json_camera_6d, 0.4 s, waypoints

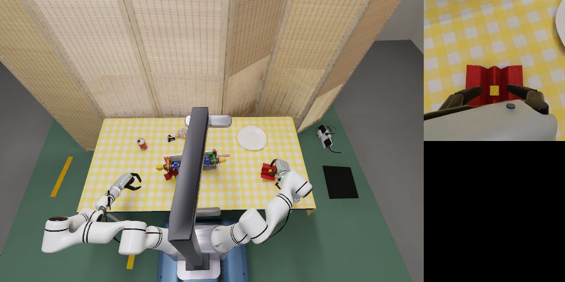R 366 175 1409, -49 35 80, 25 -82 51, 34, tips -8 72 133, -6 128 140, -14 89 85, -32 88 81, -51 93 79. L -397 240 1255, 78 32 53, -8 -80 60, 24, tips 12 72 134, 16 119 139, 20 86 84, 37 87 77, 56 94 73. Camera 1365, 1 -53 -85
{"right": {"position": [0.366, 0.175, 1.409], "rotation": [-0.834, -0.451, -0.317, 0.249, -0.822, 0.512], "gripper": 0.034, "thumb": [-0.008, 0.072, 0.133], "index": [-0.006, 0.128, 0.140], "middle": [-0.014, 0.089, 0.085], "ring": [-0.032, 0.088, 0.081], "little": [-0.051, 0.093, 0.079]}, "left": {"position": [-0.397, 0.240, 1.255], "rotation": [-0.616, 0.511, 0.600, -0.081, -0.798, 0.597], "gripper": 0.024, "thumb": [0.012, 0.072, 0.134], "index": [0.016, 0.119, 0.139], "middle": [0.020, 0.086, 0.084], "ring": [0.037, 0.087, 0.077], "little": [0.056, 0.094, 0.073]}}

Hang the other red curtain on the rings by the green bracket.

{"right": {"position": [0.366, 0.175, 1.408], "rotation": [-0.834, -0.452, -0.317, 0.251, -0.821, 0.512], "gripper": 0.031, "thumb": [-0.009, 0.072, 0.133], "index": [-0.006, 0.129, 0.141], "middle": [-0.014, 0.089, 0.085], "ring": [-0.032, 0.088, 0.081], "little": [-0.051, 0.093, 0.079]}, "left": {"position": [-0.421, 0.233, 1.249], "rotation": [-0.776, 0.241, 0.583, 0.068, -0.886, 0.458], "gripper": 0.030, "thumb": [0.012, 0.073, 0.133], "index": [0.016, 0.119, 0.139], "middle": [0.020, 0.086, 0.084], "ring": [0.037, 0.087, 0.077], "little": [0.056, 0.094, 0.073]}}
